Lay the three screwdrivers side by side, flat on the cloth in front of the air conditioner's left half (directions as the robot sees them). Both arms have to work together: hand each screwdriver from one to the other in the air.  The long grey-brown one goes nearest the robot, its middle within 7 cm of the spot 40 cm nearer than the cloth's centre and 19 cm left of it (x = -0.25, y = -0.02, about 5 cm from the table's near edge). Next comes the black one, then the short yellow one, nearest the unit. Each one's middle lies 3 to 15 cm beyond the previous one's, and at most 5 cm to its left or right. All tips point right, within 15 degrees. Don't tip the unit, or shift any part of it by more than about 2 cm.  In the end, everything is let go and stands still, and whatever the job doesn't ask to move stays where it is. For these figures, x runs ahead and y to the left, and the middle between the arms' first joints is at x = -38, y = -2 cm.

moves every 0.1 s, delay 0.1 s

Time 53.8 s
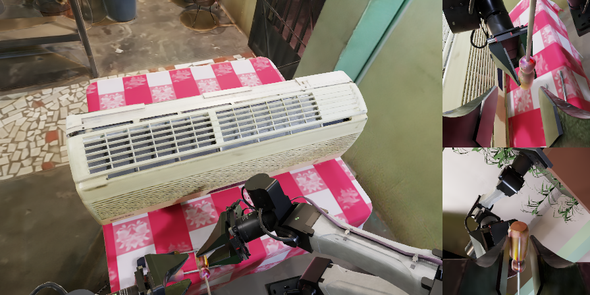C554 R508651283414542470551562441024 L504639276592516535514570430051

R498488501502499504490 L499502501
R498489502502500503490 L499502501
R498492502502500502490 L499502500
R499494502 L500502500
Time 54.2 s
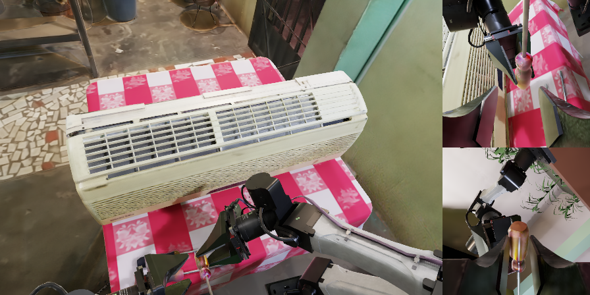C554 R508649283413540469550564442024 L504639276592516535514570430051

R500498501 L500502500
L499502500
L499502500
L499502500
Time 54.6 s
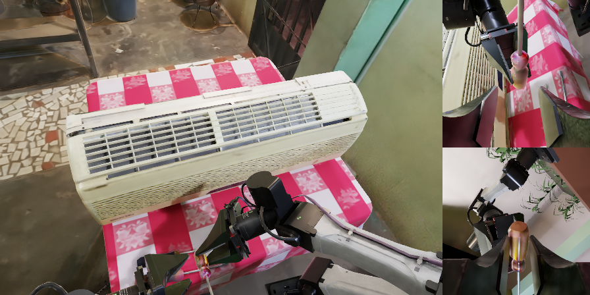C554 R508648283413539470549565442024 L504639276592516535514570430051

L499502500
L505500503500499500500
L511498506500498499500
L516497507
L518492507500499497500
L516483506501499494500
L513474506503498492500
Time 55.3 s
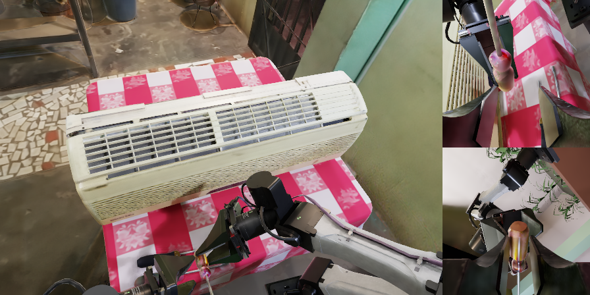C554 R508648283413539470549565442024 L507646276591524534509569428051

L513471506503498491500
L514474506502498492500
L516474506502499492500
L516473505502499492500
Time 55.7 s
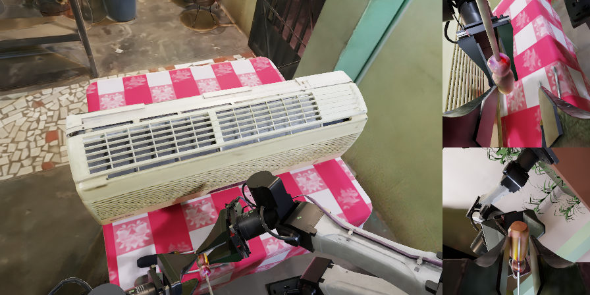C554 R508648284413540471549564441024 L508647277590525536510569428051

R499497497 L517471503502500491500
R498495496501497503490 L518470501502501490500
R498494495501497504490 L518468501502502490500
R498493494501496505490 L518467500503503489500
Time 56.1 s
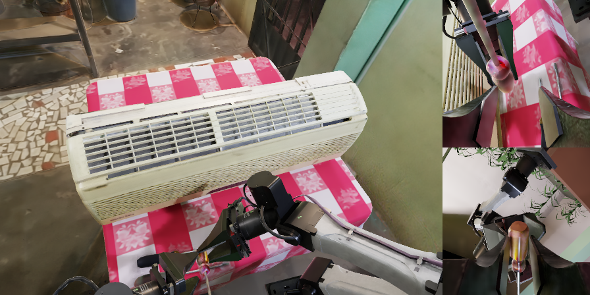C554 R508650285414543473550562440024 L508648279588527538510569428051

R498492494501495505490 L517466499503503489500
R498492493501495505490 L517466498503504489500
R498492493501495505490 L517466498503504489500
R497491493501495505490 L517466498503504489500
R498492493501495505490 L517466498503504489500
R498492493501495505490 L517466498503504489500
R498491493501495505490 L517466498503504489500
R498491493501495505490 L517466498503504489500
R498492493501495505490 L517466498503504489500
R498491493501495505490 L517466498503504489500
R498491493501495505490 L517466498503504489500
R498492493501495505490 L500500500500500500500
R498492493501495505490
R498492493501495505490
R498492493501495505490
R498492493501495505490 L499496498500501499500
R498492494501495505490 L497492496500501498500
